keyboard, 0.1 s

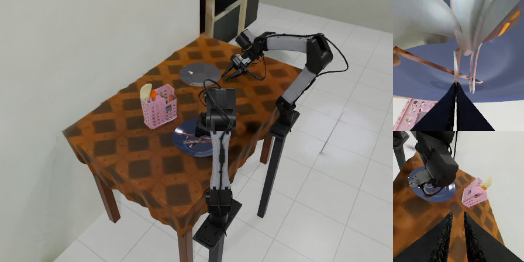R 125 764 1163, -76 46 -46, -65 -52 55, 23. L 2 949 989, -43 90 7, -14 1 -99, 3. Camera 983, 0 68 73, 100 0 0

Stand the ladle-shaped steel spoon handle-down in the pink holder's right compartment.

L> r14 i2 x3
